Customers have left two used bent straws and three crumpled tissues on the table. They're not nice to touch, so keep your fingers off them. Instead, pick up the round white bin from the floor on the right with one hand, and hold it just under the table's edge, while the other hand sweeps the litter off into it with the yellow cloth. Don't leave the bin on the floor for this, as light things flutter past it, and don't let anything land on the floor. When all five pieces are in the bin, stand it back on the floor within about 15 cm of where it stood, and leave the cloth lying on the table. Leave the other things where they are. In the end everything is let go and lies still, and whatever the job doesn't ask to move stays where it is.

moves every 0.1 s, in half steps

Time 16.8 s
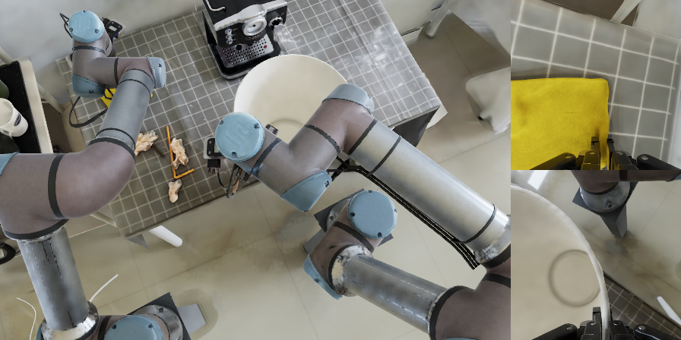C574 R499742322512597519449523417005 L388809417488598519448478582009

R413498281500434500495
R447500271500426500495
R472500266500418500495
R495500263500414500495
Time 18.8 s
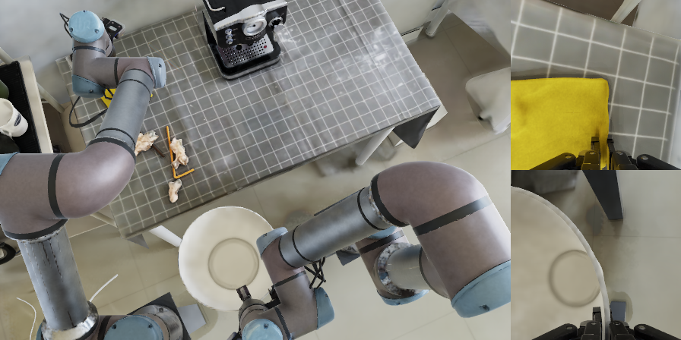C574 R493815245490597520543523413005 L388809417488598518448478582009

R499676509501494498495
R480634528500492500495 L508500486498498499492
R464600543500492500495 L517500473497496498492
R447562562500490500495 L535500448495494497491
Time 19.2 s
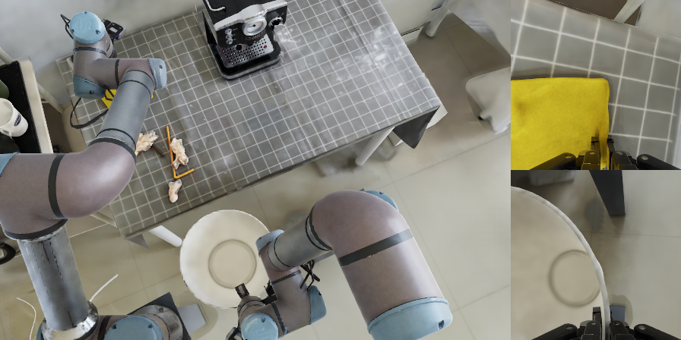C574 R491832248489597520546523414005 L388810415488598518447479582009

R435534575502490501495 L547494428493490496491
R428516582502490501495 L558494414493488493492
R424504584502490501495 L565494404493486493491
R433500574500490500495 L567494400493490493492
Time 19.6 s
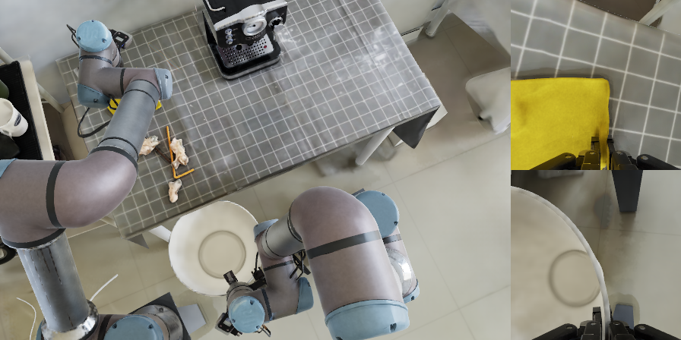C574 R483835257488597520549523416005 L395810405490599514443483580009

R440498562500492500495 L570496400493492493491
R459498543 L568496403492498495492
R476498527 L568496406492504495492
R488500516 L557496420493506496492
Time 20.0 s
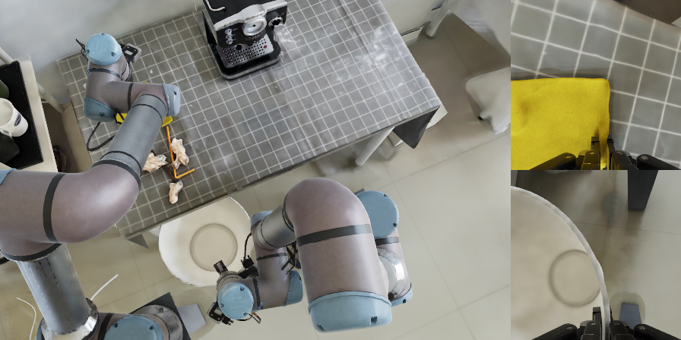C574 R477835262488597519552523417005 L403810394492599510441487580009

R495500508 L549496434494506494492
R497500505 L533494455498504496491
L521494473
L511494486
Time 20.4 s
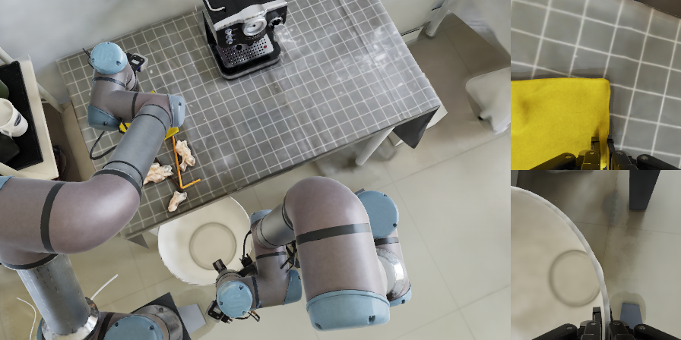C574 R477835263488597519552523418005 L408810387494599508443490581009

L506496494
L503496499
L502496501
L502496501
L500496500
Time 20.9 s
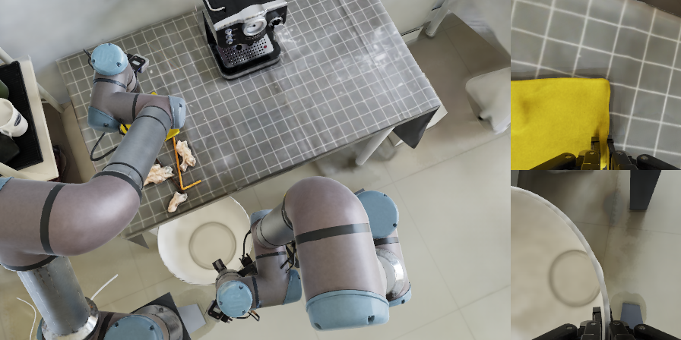C574 R476835263488597519552523418005 L408810387494599508443490581009

hold
hold
hold
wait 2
R507500500500502500495 L507502488498502499491
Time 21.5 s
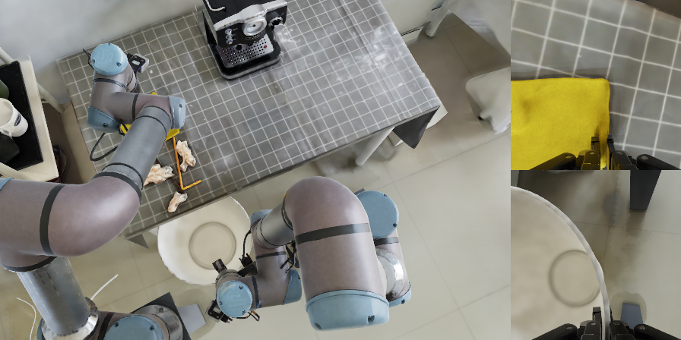C574 R476835263488597519552523418005 L408809387494599509443490581009

R511500502500506500495 L517502477497502498491
R511500502 L533502455495504497491
R511500502 L546500437493506496491
R506500501 L556500422492506495492
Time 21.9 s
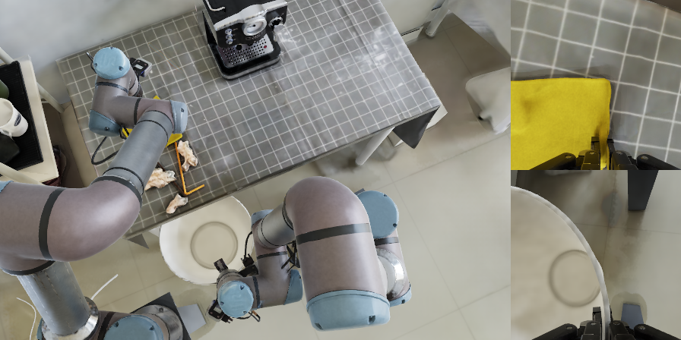C574 R477835263488597520550523417005 L411810382496600507444492582009

R504500500 L561500413492506495491
L564500408492506495491
L565502406490506494492
L563502407490506494492
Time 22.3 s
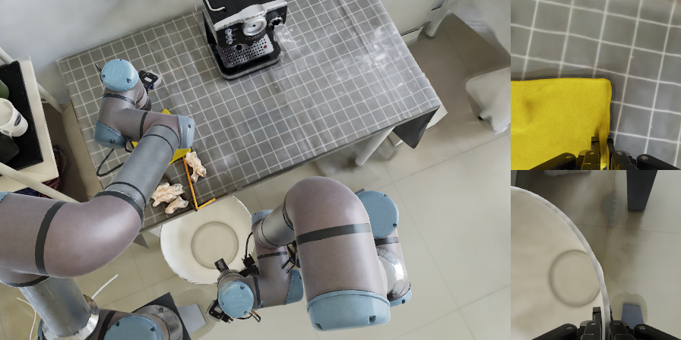C574 R478835263488597520550523416005 L419810372498600504446496584009

L563502407490506494492
L561502406489506495491
L558500407489506495491
L558500407489506495492
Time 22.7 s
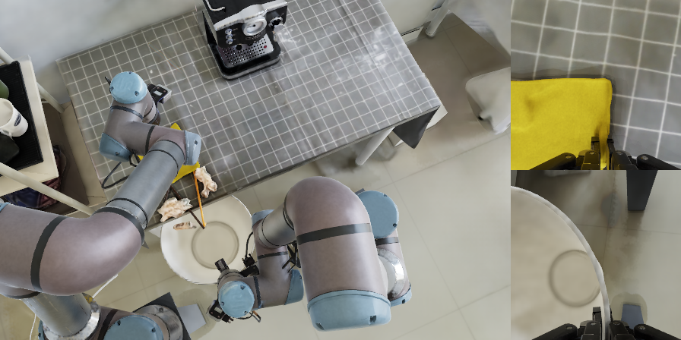C574 R478835263488597520550523416005 L426810360500600499448501585009

L558500407490506494491
L558500407490506494491
L557500408490506494491
L556502407490506494491
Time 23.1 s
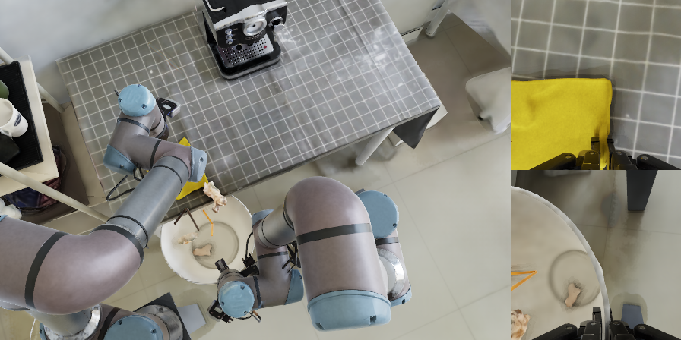C574 R478835263488597520550523416005 L433810349503600495450506587009

L556502407489506495491
L556502407489506495492
L554500409489506495491
L547500421492504495491
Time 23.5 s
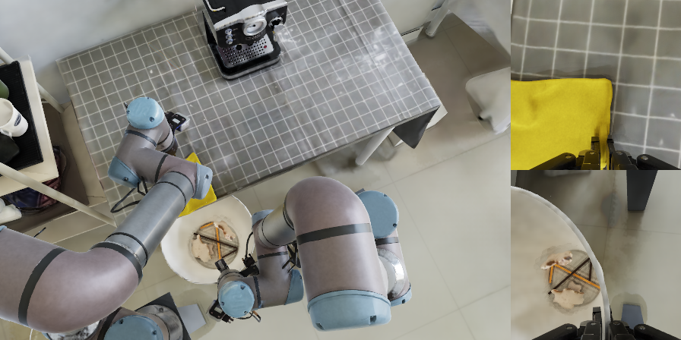C574 R478835263488597520550523416005 L440810339505599491452511587009

L540500433492504495491
L528500456495502497491
L518502471
L510502485
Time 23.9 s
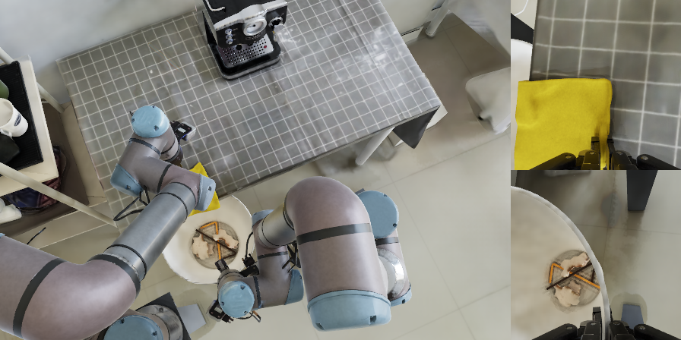C574 R478835263488597520550523416005 L444810332507599488454514588009

L505502492
L502500497
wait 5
R512502489 L500484500
R522502476 L500466500
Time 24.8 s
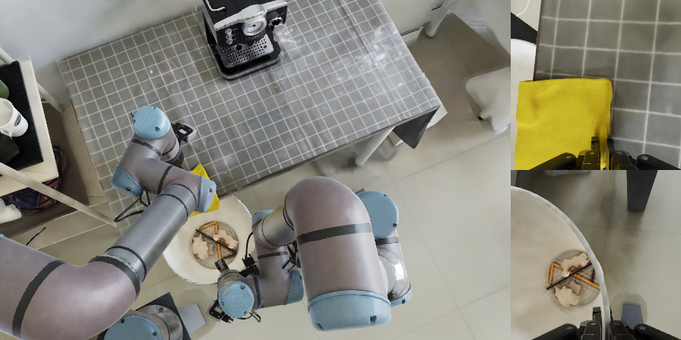C574 R478835263488597520550523416005 L444809331506599488454514588009

R544504452500504500495 L497448505
R564506431500506500495 L495434511
R578504417501508498495 L481444538
R586500408501508498495 L465458563502500501491
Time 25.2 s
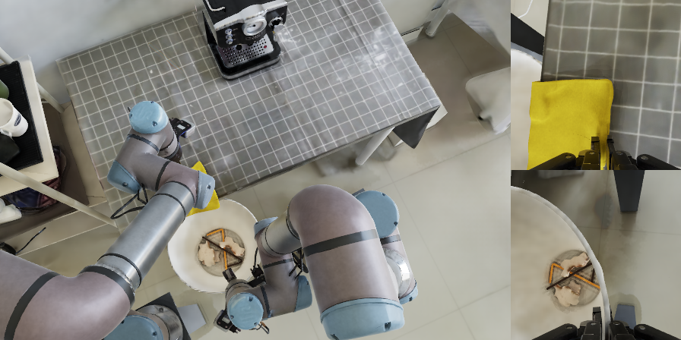C574 R484836256489597520548523415005 L444803333507599488454514588009

R578476417501508498495 L440482592503500502491
R570454430500508500495 L417502613505500503492
R547406454500506500495 L398520622507500504491
R533368473500506500495 L382532624507500504491
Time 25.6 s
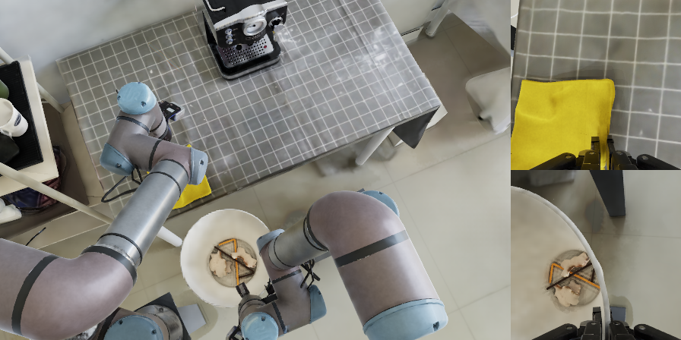C574 R493831247490597520546523414005 L435802345506599489454512588009

R520326491502506501495 L375538625507500504491
R513298501502506501495 L371542624505500503491
R510286506502506501495 L376542616505500503492
R511282509500506500495 L384540607
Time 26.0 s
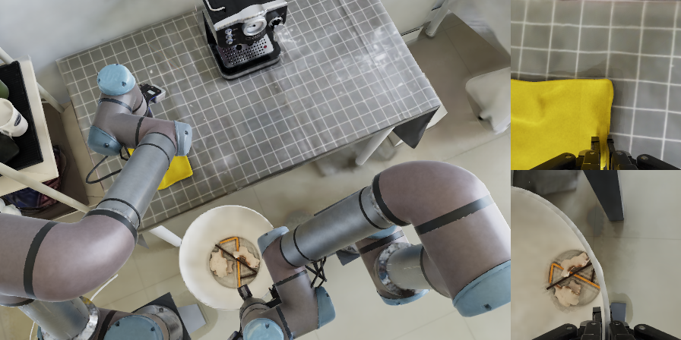C574 R494808246490597521543523413005 L421806360504600492454509588009

R511302509 L404534586
R510322511 L424528568503500502491
R508360510500504500495 L448520545
R506392509 L466514528
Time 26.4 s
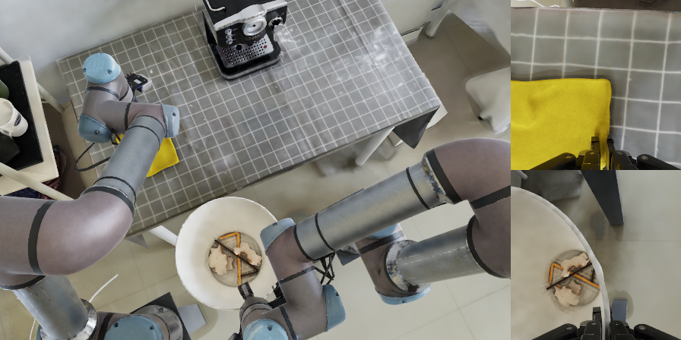C574 R495787247490597521542523412005 L411809369504600493454508588009

R504430505 L481508516
R502458504 L487504509
R501476503 L495502504
R501488503
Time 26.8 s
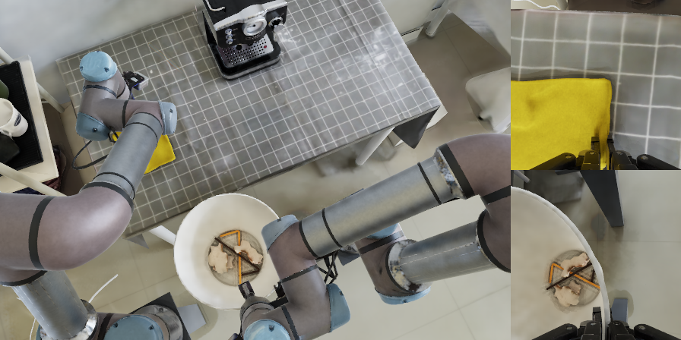C574 R495780247490597521542523412005 L409810370503600494454507588009

R499494502
L504500498
L504500498
L504500498
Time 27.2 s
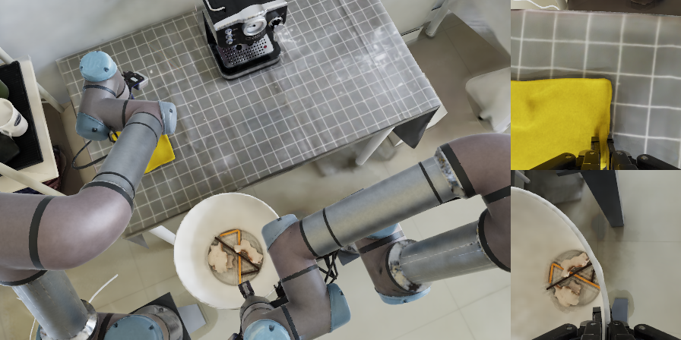C574 R495779248490597521541523412005 L409810370503600494454507588009

L502500497
hold
hold
hold
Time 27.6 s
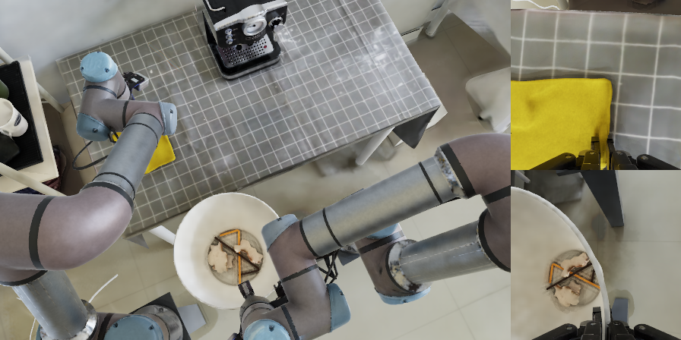C574 R495780248490597521541523412005 L409810370503600493454507588009

hold
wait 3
R503484499 L500500500500500500540
R500466500 L500498500500500500539
R500422500500502500495 L500498500500500500539
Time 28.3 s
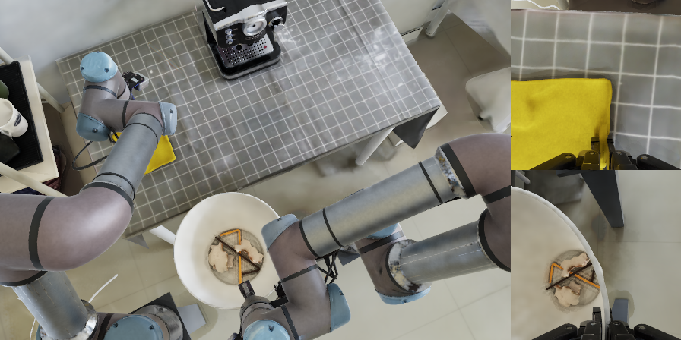C574 R495778248491597521541523412005 L409810370503600493454507588011

R497382498499504502495 L500498500500500500539
R495344504500508500495 L499484502500500500535
R494316510500512500495 L498470503500500500519
R491322537500520500495 L496436507
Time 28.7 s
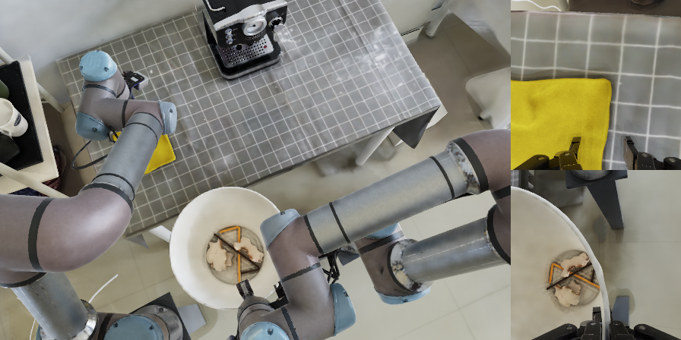C574 R494762248491597522539523411005 L409809370503600493454507588048

R491336560500530500495 L494408510
R488372606499546502495 L493390512
R486404642499558502495 L493382512
R483440678499572502495 L494396510
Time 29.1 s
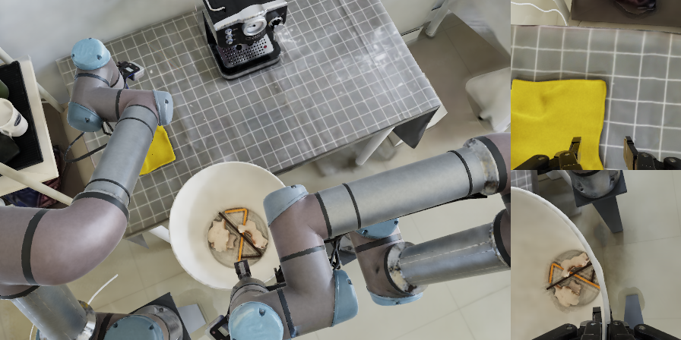C574 R493746259495597523523523406005 L409797372503600494454507588048

R482464706500582500495 L495414508
R484480721500588500495 L495442504
R487490732500592500495 L496464502
R504496736500590500495 L497482501
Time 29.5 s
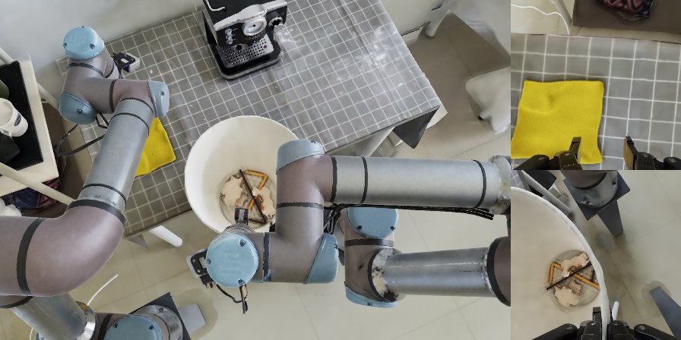C574 R490743281502597523493523403005 L408789372503600494454507588048

R520500736500588500495 L497492501
R549500731500580500495 L497496501
R574500725500574500495
R607500710500562500495
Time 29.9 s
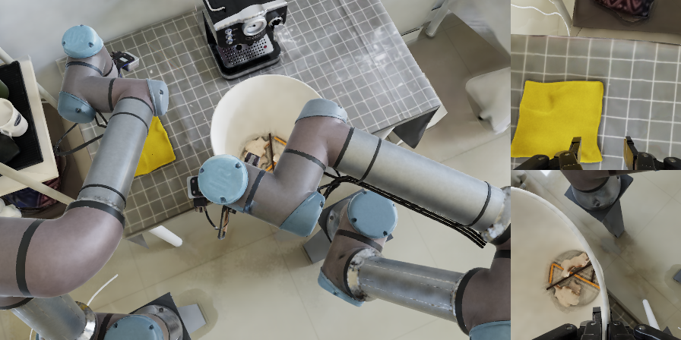C574 R494743313510597521457523413005 L408788372503600494454507588048

R633500699500552500495
R659500675500538500495
R680500657500528500495
R693500640500520500495
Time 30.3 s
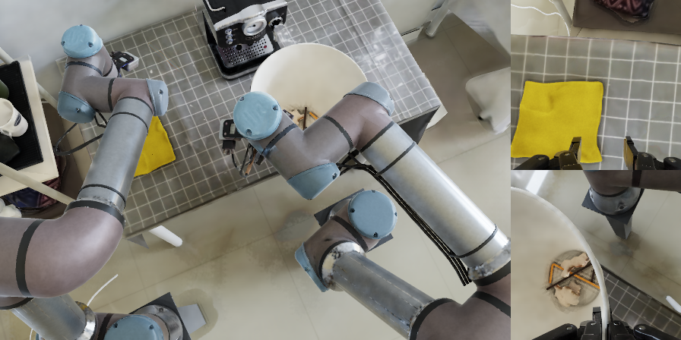C574 R512743336514597518442523422005 L408788372503600494454507588048

R704500627500514500495
R709500619500510500495
R711498615500506500495
R716498604
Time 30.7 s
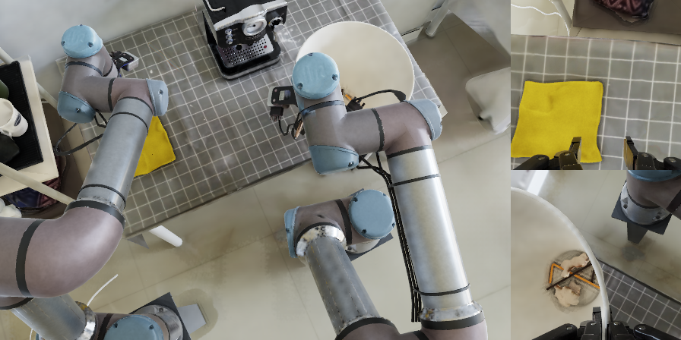C574 R536743351515597517438522425005 L408788373503600494454507588048

R721498596
R729498572503496499495
R734498552503492499495
R736496518503486499495
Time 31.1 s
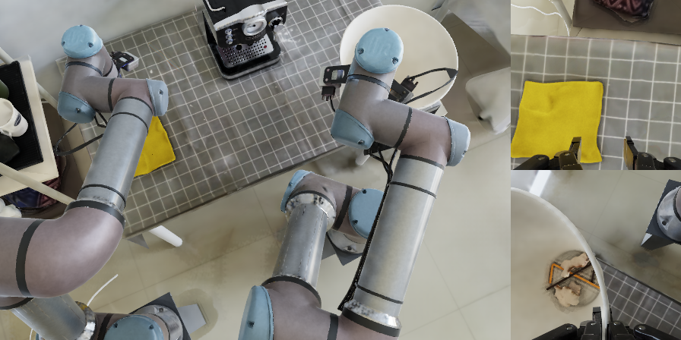C574 R563743361514597517438522424005 L408788372503600494454507588048

R737496490503480499495
R733496452501474498495
R723496422501468498495
R712496392501464498495
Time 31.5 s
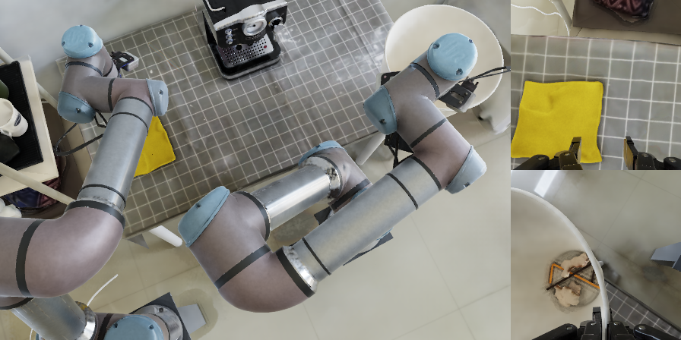C574 R588743359513597518445522420005 L408788372503600494454507588048

R702496369503460499495
R695492350503456499495
R691492334503452499495
R689502326503450499495
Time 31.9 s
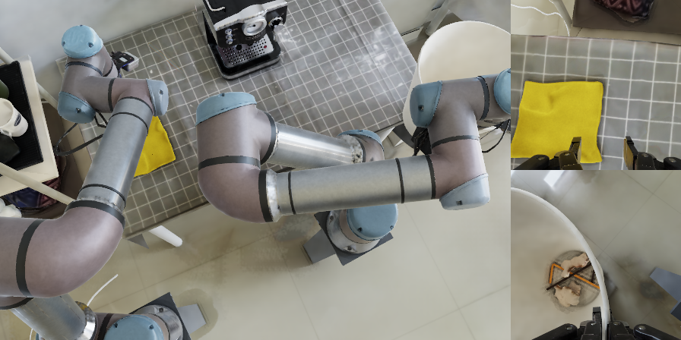C574 R613743343509598520459522411005 L408788372503600494454507588048

R689512318503448499495
R681542323503448499495
R669570335503450499495
R648612357501452498495
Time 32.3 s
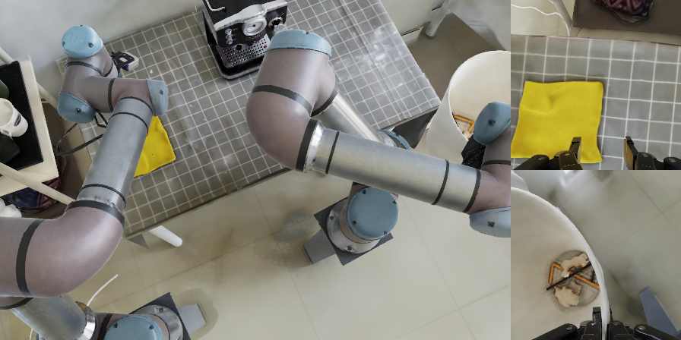C574 R635747323504597522479523405005 L408788372503600494454507588048

R630646378501454498495
R603682406501458498495
R582704429500462500495
R562720449500468500495
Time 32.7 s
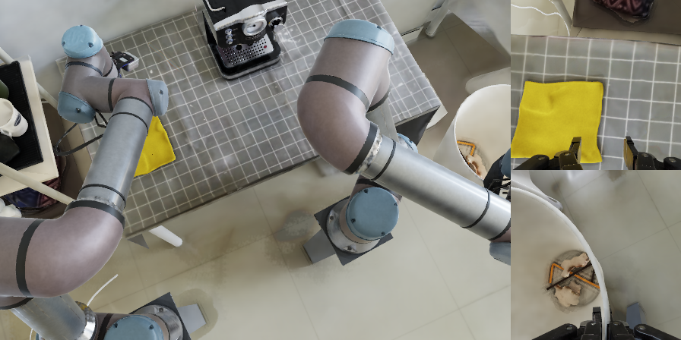C574 R649767310501597523497523403005 L408788372503600494454507588048

R548730464500472500495
R538734474500476500495
R532736480500478500495
R526738485500480500495
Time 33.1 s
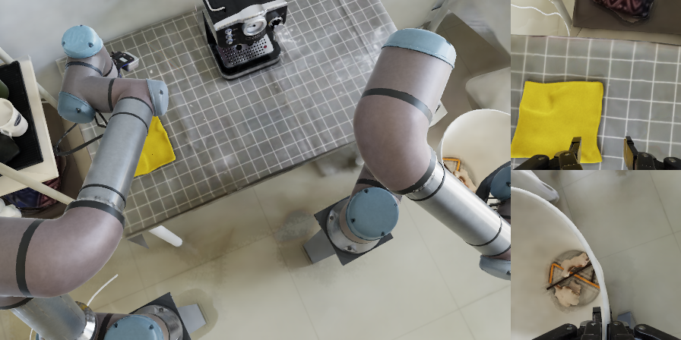C574 R655791306498597523506523403005 L408788372503600494454507588048

R521738489502482501495
R516740493502484501495
R511740497502486501495
R507740500501488498495
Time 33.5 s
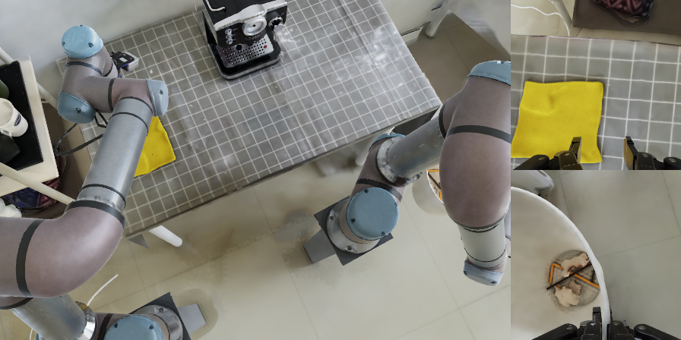C574 R658824304496597523514523404005 L408788372503600494454507588048

R505740503501490498495
R502742504501492498495
R501742506500492500495
R501742506500494500495
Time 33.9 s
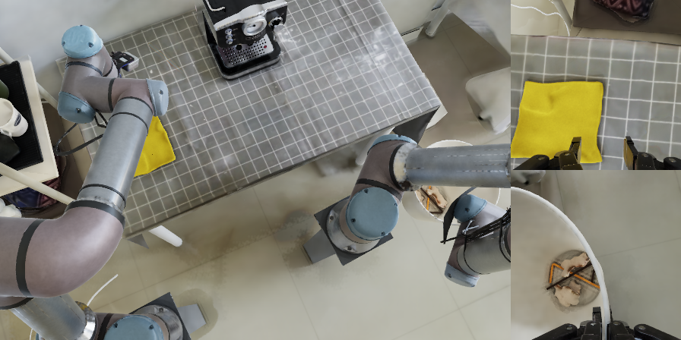C574 R659853304496597523517523404005 L408788372503600494454507588048

R504742505500494500495
R502744504500494500495
R501744503500494500495
R489744498500494500495
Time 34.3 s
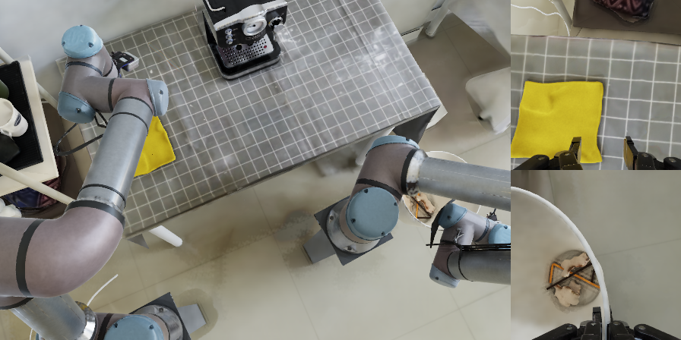C574 R659882304495597523519523405005 L408788372503600494454507588048

R478742493
R460734485
R447726476
R443702474
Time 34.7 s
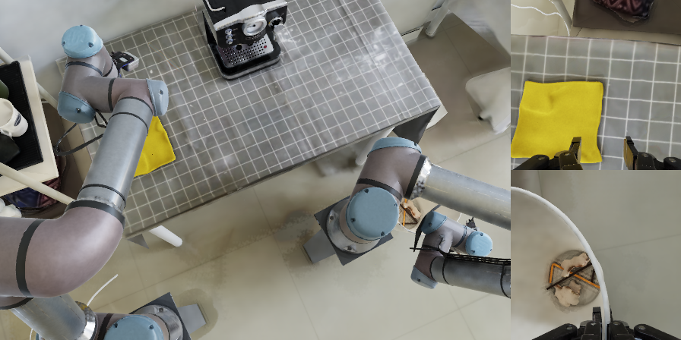C574 R656910302495597522521523405005 L408788372503600494454507588048

R445680475
R457646482
R470618488
R483592494
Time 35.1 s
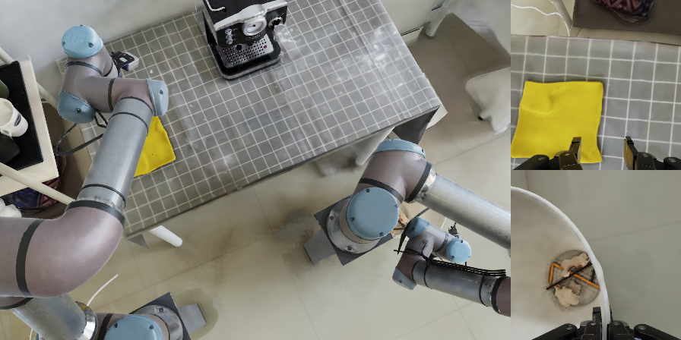C574 R650929300495597522521523405005 L408788372503600494454507588048

R490572496
R496548500
R498530499
R500516500
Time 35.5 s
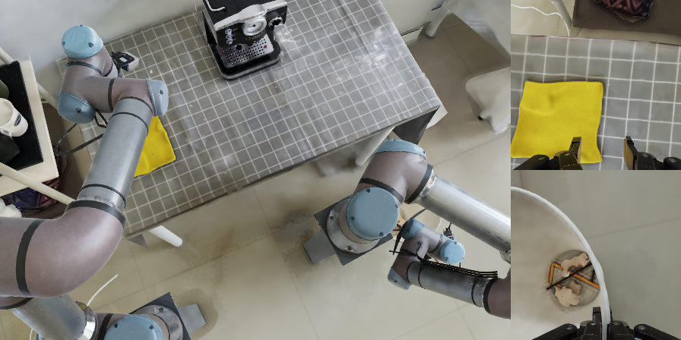C574 R649936299495597522521523405005 L408788372503600494454507588048

R500508500
R500504500
hold
hold
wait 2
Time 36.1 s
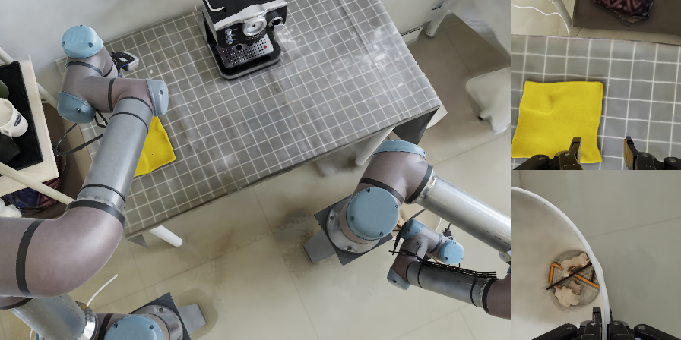C574 R649937299495597522521523405005 L408788372503600494454507588048

R502500501500498500540
R500500500500498500540
R500500500500498500540
R500498500500500500540
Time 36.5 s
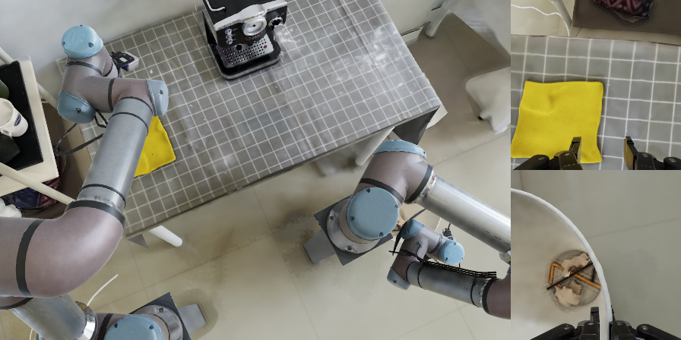C574 R649937299495597523522523405017 L408788372503600494454507588048

R502484497500500500540
R501472494500500500530
R504434486500500500517
R506402475500500500510
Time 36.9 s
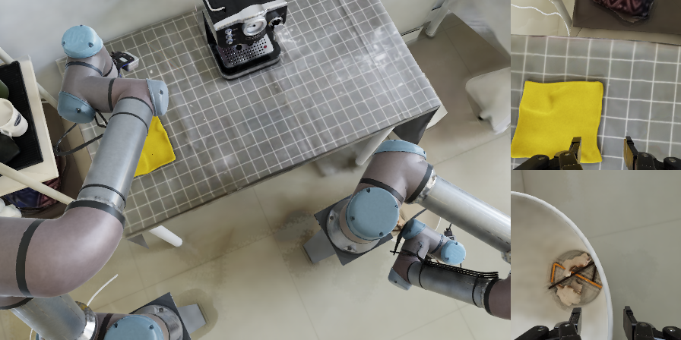C574 R650933299495597523522523405049 L408788372503600494454507588048

R507372469500500500508
R509350463
R508352465
R507360467
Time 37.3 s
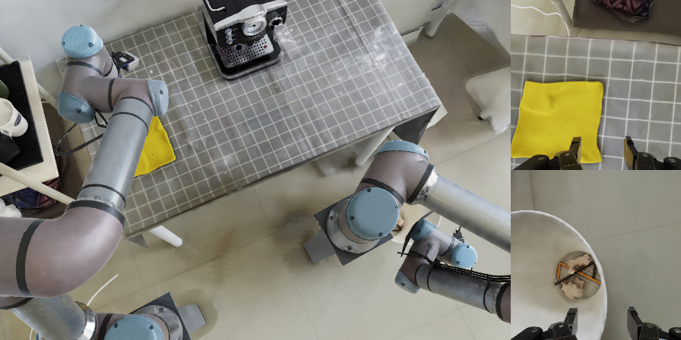C574 R651917295494597523522523405055 L408788372503600494454507588048

R505388473
R504412479
R502442485
R501464491
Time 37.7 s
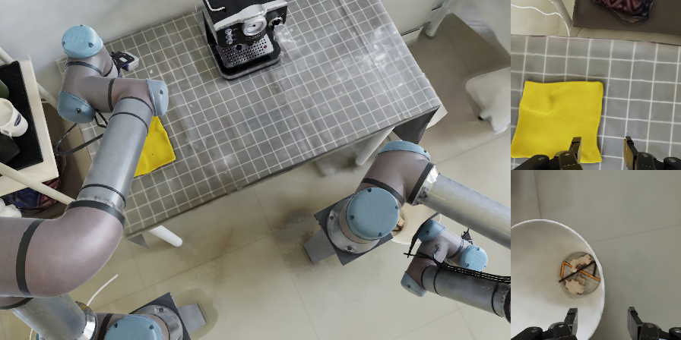C574 R651906292494597523522523405055 L408788372503600494454507588048

R499480494
R499490497
R499496497
hold
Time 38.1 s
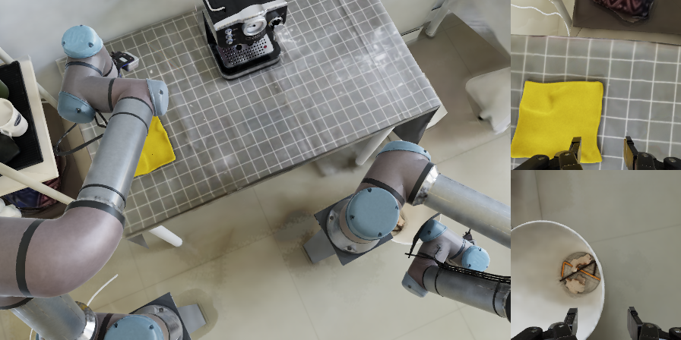C574 R651904292495597523522523405055 L408788372503600494454507588048

hold
hold
hold
hold
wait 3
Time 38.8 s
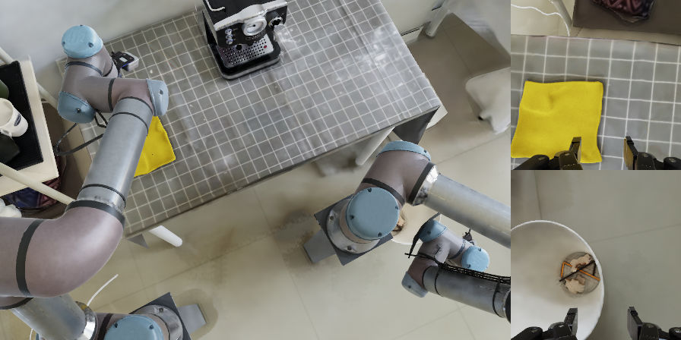C574 R651904292495597523522523405055 L408788372503600494454507588048

hold
hold
hold
hold
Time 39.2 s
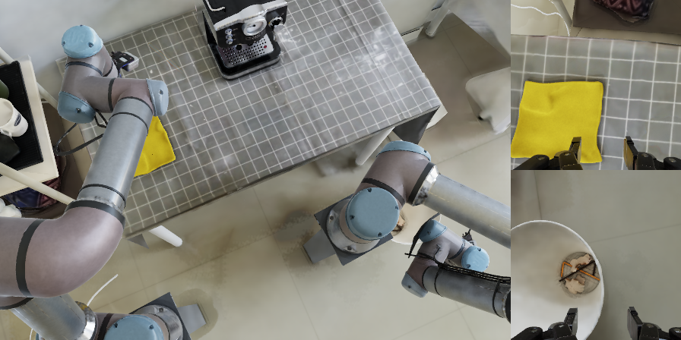C574 R651904292495597523522523405055 L408788372503600494454507588048

hold
hold
hold
hold
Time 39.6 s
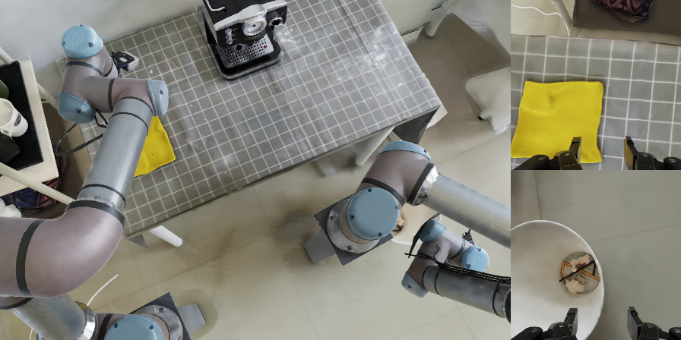C574 R651904292495597523522523405055 L408788372503600494454507588048

done
